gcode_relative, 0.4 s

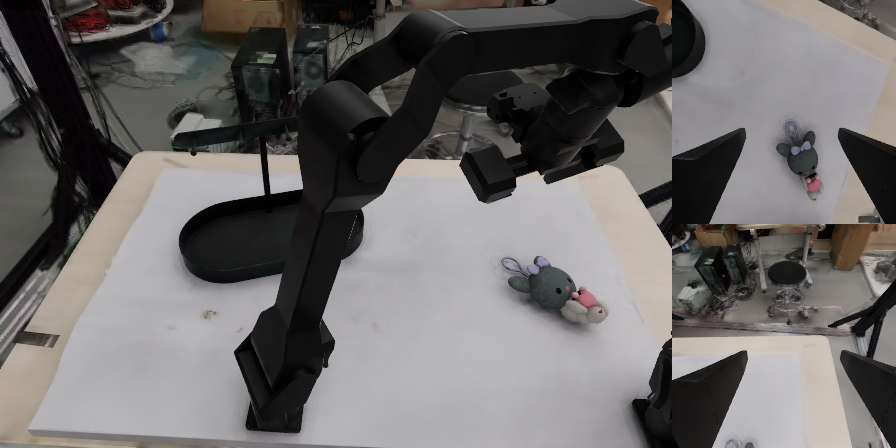R 356 -229 280, 77 1 -64, 0 -100 -1, 86. L 239 -69 164, 35 4 -94, 38 -92 11, 86. Camera -254 141 553, 72 5 -69, 6 -100 0

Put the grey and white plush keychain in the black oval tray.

T2 G91 G1 X-53.2 Y-52.5 Z-63.6 A3.5 B-1.5 C4.1 S86.0
